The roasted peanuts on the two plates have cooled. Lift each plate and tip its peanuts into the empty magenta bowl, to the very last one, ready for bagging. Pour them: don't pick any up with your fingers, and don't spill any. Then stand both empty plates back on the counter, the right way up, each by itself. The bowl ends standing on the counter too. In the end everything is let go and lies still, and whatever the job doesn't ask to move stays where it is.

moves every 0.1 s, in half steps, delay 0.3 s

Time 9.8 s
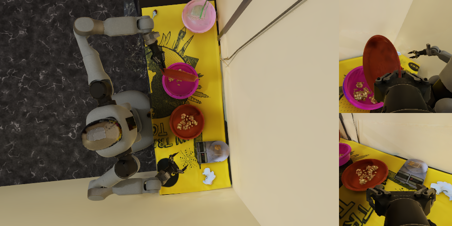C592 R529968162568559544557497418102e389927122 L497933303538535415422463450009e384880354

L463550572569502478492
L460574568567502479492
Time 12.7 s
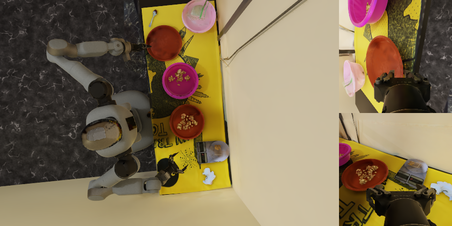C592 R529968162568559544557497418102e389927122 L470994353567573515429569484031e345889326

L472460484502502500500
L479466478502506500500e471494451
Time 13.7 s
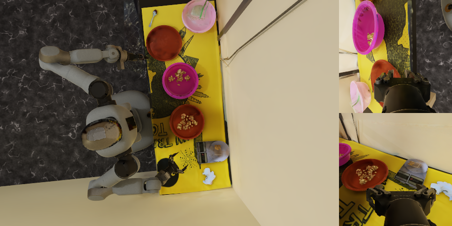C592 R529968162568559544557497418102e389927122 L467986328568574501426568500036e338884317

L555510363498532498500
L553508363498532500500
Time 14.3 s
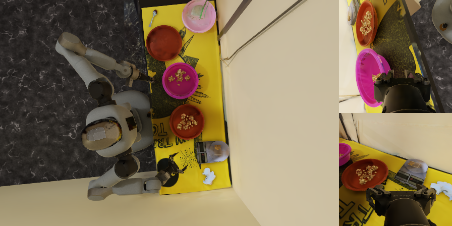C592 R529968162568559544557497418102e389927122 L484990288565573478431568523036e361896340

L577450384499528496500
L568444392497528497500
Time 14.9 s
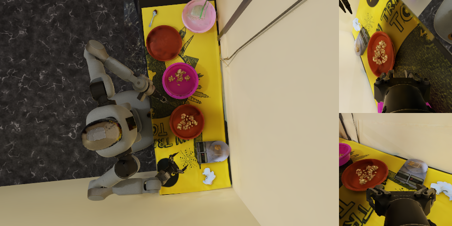C592 R529968162568559544557497418102e389927122 L503981253555573460441568542036e387933335

L507514496502506502500
L502504500
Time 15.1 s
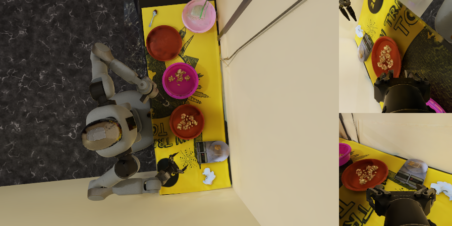C592 R529968162568559544557497418102e389927122 L506979247553573456444569546036e394938333

hold
hold
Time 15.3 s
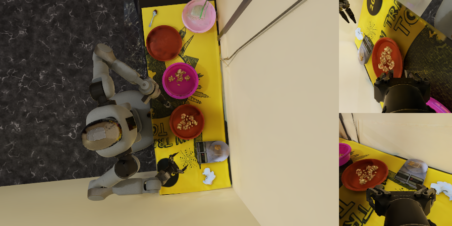C592 R529968162568559544557497418102e389927122 L508980246551573454446568549036e396939332

L511534485
L523568472
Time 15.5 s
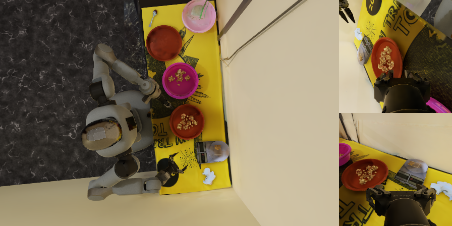C592 R529968162568559544557497418102e389927122 L508980246551573454446568549036e397940332

L527574465
L532562468
L529536475
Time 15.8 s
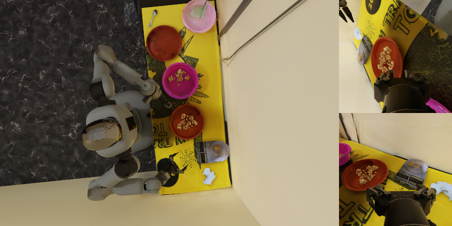C592 R529968162568559544557497418102e389927122 L510984244551573454446569549036e398942330

L520522481
L511514493500500500481
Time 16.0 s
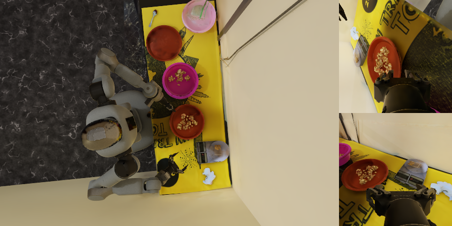C592 R529968162568559544557497418102e389927122 L512991240551573454446568549036e400946325

L500514500500500500481
L497512505500500500469
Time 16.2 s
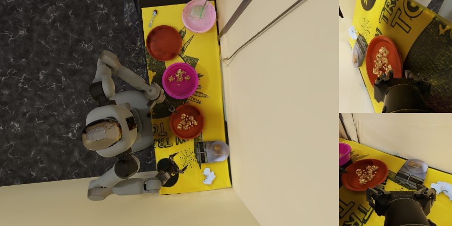C592 R529968162568559544557497418102e389927122 L515994238551573454446568549036e402948323

L495512505502502500479
L497506505502502500490
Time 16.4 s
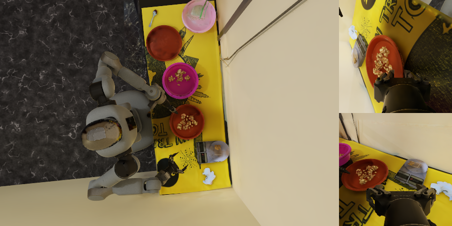C592 R529968162568559544557497418102e389927122 L516995237551573454446569548027e403949322

L497506505502500500492
L495492505500500500492
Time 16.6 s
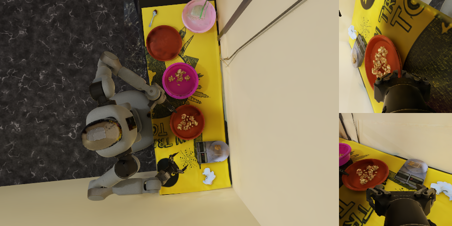C592 R529968162568559544557497418102e389927122 L516996237551573454446569548010e402949322

L493480506500500502492
L489444517
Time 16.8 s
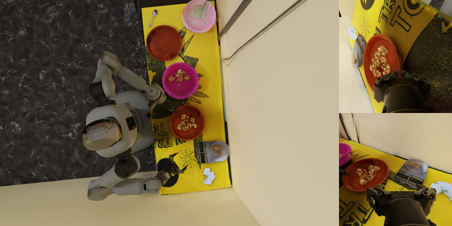C592 R529968162568559544557497418102e389927122 L516996237551572453446569549009e402949322

L487410523
L481386545501502496492
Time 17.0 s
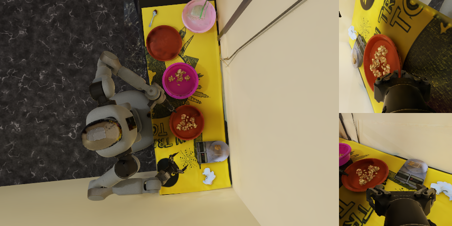C592 R529968162568559544557497418102e389927122 L515996238550573454446568549009e402948322

L471380556
L468402577499502496492
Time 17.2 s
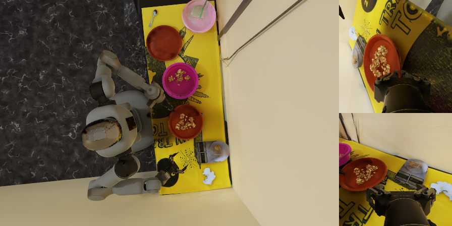C592 R529968162568559544557497418102e389927122 L513990240549574454444567549009e401947324

L460426587495504497492
L439460602492502502492
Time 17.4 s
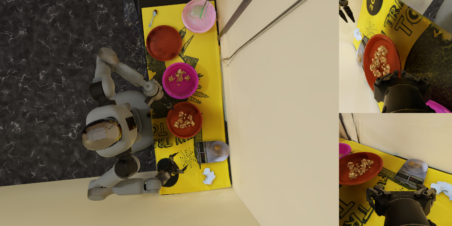C592 R529968162568559544557497418102e389927122 L510980244548574453445567549009e400943329

L422474608489502505492
L416490591492502508492
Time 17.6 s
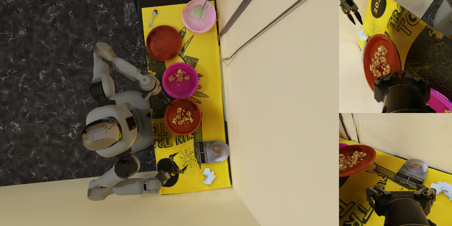C592 R529968162568559544557497418102e389927122 L506970252548573451446569548009e394934336

L423496577493502506492
L443500550495500503492
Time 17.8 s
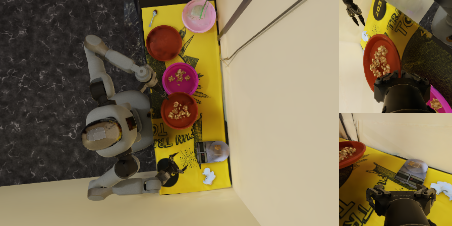C592 R529968162568559544557497418102e389927122 L499966262547571447446570546009e384920342

L467502536
L487498513
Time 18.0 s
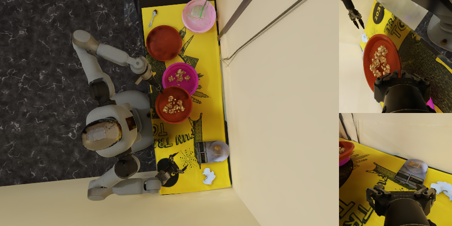C592 R529968162568559544557497418102e389927122 L491965270545570444445571544009e372907343

L497498503e499490504
Le506490509
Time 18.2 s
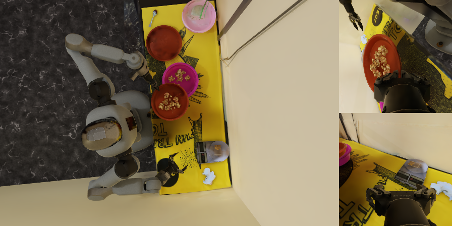C592 R529968162568559544557497418102e389927122 L486966275544570444443570543009e364907339

hold
hold
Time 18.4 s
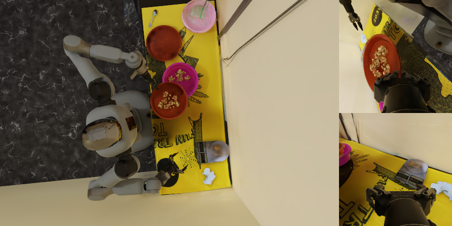C592 R529968162568559544557497418102e389927122 L485966276544570444443570543009e362907337

hold
L503498495495496503492
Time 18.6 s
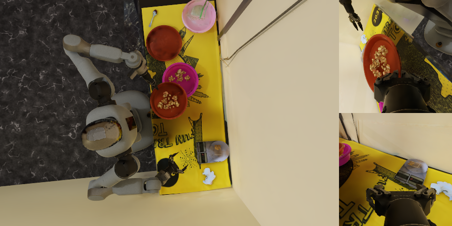C592 R529968162568559544557497418102e389927122 L485966276544570444443570543009e362906338

L504496491491492506492
L508494480482482512492
L510490471473474518492
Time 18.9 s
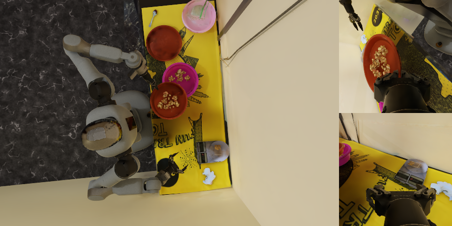C592 R529968162568559544557497418102e389927122 L485965276544569443443571542009e362905338

L511488469468470522492
L514486472466468522492
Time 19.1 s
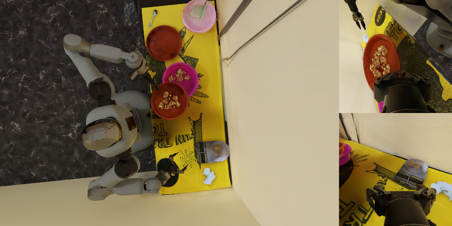C592 R529968162568559544557497418102e389927122 L485965275545568442439571536009e363905338

L516484478464470520492
L517482484463472519492e500504498
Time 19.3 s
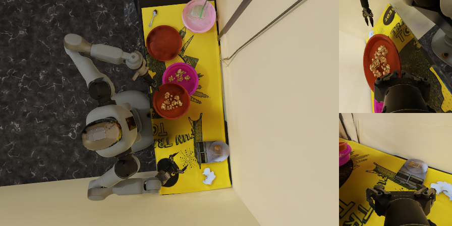C592 R529968162568559544557497418102e389927122 L487964272547565440431569521009e363905339

L517482494463474519492e497506495
L514482499463476519492
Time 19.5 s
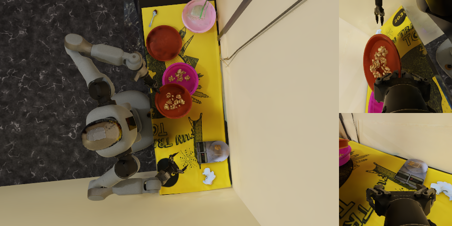C592 R529968162568559544557497418102e389927122 L488962269548561437424565504009e364906339

L516480507459476517492
L517476513455476518492
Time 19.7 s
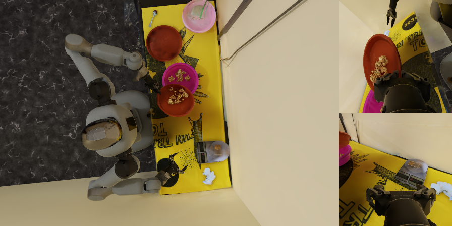C592 R529968162568559544557497418102e389927122 L490959267551555434420559488009e363907338

L518476525451478521492
L518474533449480522492
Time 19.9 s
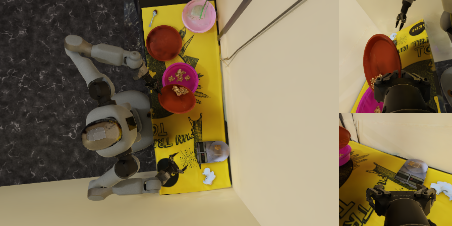C592 R529968162568559544557497418102e389927122 L491957267553549431418551473009e363908337

L517474547449482520492
L514474552447484520492
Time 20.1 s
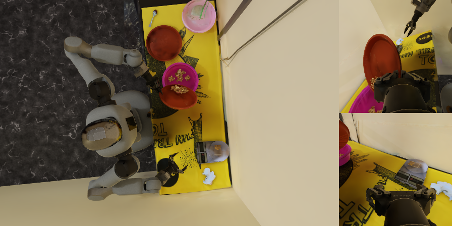C592 R529968162568559544557497418102e389927122 L493954268556540427418539458009e362910335

L514476562447488520492
L511476567447490520492
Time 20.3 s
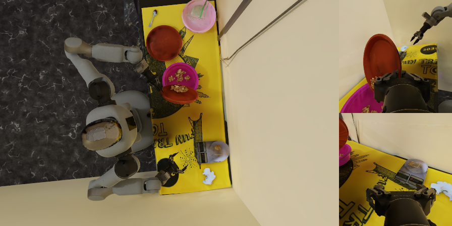C592 R529968162568559544557497418102e389927122 L494950271558530424418523447009e361912334

L512484571453494519492
L509490566457496518492
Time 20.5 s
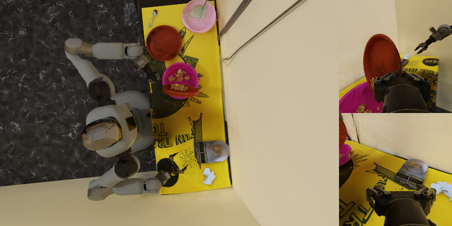C592 R529968162568559544557497418102e389927122 L495946276560519422420506440009e362913334

L507498552470498513492
L504504534481498508492
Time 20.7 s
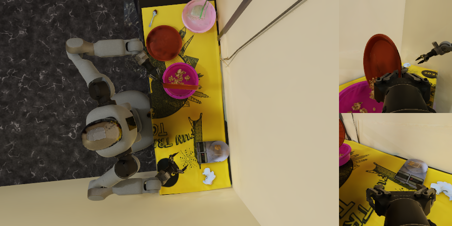C592 R529968162568559544557497418102e389927122 L496943282561508421422489439009e363915334

L502502516491500504492
L501502506
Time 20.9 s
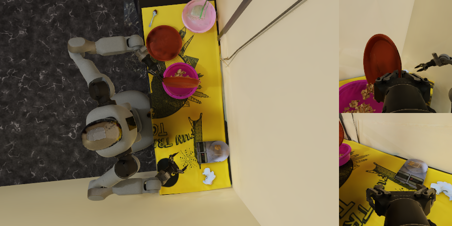C592 R529968162568559544557497418102e389927122 L497942288561500421423476440009e365916335

L500502500
hold
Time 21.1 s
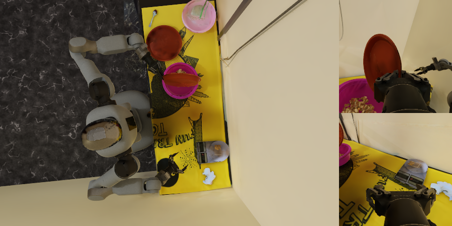C592 R529968162568559544557497418102e389927122 L498942291562497421424471441009e366917335

hold
hold
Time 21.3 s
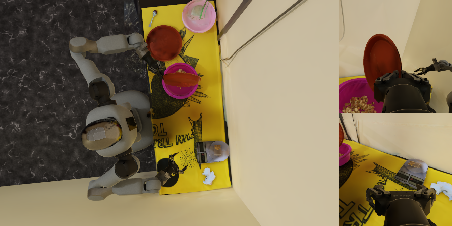C592 R529968162568559544557497418102e389927122 L498942291562497421424470442009e367917335

hold
hold
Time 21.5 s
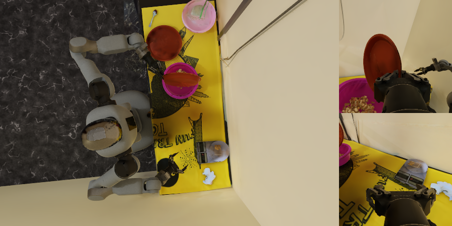C592 R529968162568559544557497418102e389927122 L498942291562497421424470442009e367917335

hold
hold
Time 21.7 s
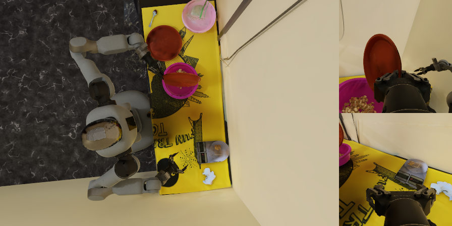C592 R529968162568559544557497418102e389927122 L498942291562497421424470442009e367917335

L502498491505502497492
L505496485511504493492
L511492465526510486492
L515490449536514480492
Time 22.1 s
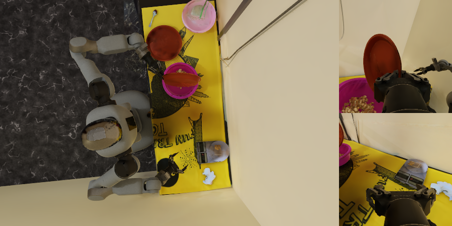C592 R529968162568559544557497418102e389927122 L498942291561497421424471442009e367917335

L520490434545520473492
L520500426553522470492
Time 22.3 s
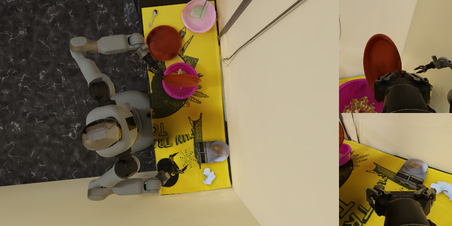C592 R529968162568559544557497418102e389927122 L498943289560501420422477442009e368917336

L520512424555524469492
L519522422555524469492
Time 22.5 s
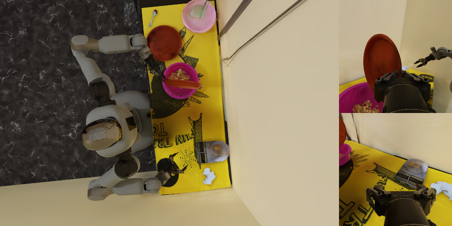C592 R529968162568559544557497418102e389927122 L500942284556508417418491444009e371915339

L520534424555524469492
L519538422555524469492
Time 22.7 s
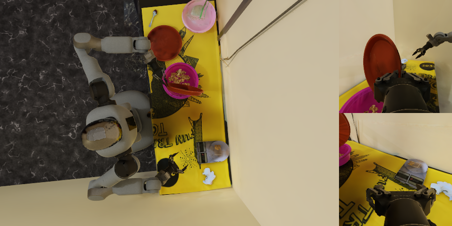C592 R529968162568559544557497418102e389927122 L503944277550520416414511451009e375914342

L518546424555524469492
L519546422554526467492
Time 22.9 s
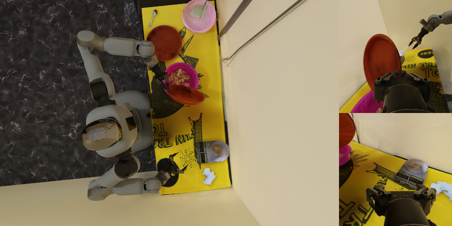C592 R529968162568559544557497418102e389927122 L505948270546532417412530462009e381913345

L519552422555524469492
L519554422553524470492
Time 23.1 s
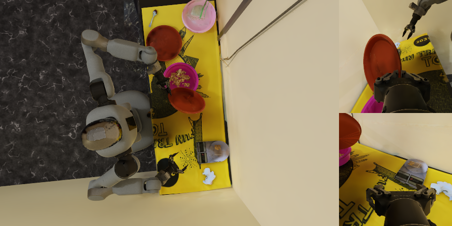C592 R529968162568559544557497418102e389927122 L507953263544545422414545478009e387915347

L516564427551524470492
L515572431549524473492
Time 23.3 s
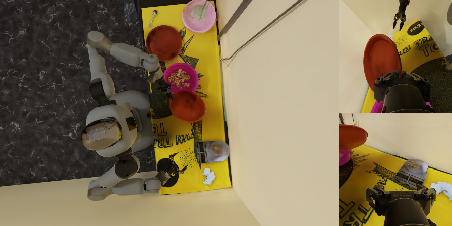C592 R529968162568559544557497418102e389927122 L509960257543556429418558496009e394921346

L511588440540520479492
L511600448533516482492
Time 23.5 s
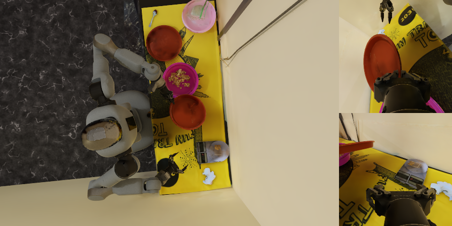C592 R529968162568559544557497418102e389927122 L512967251544565438426565515009e401927343

L505594466520508489492
L502574473507504496492e497532468
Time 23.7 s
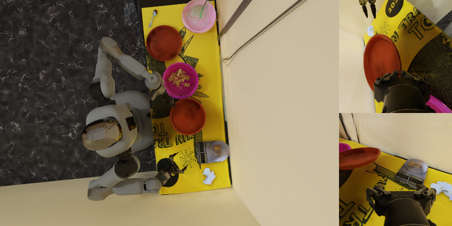C592 R529968162568559544557497418102e389927122 L514975245546571447434567533009e407934339

L502554489
L500538492
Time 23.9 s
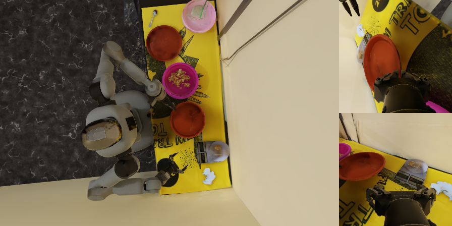C592 R529968162568559544557497418102e389927122 L515985241548574453440567543009e410938335

L502522498
L501516494
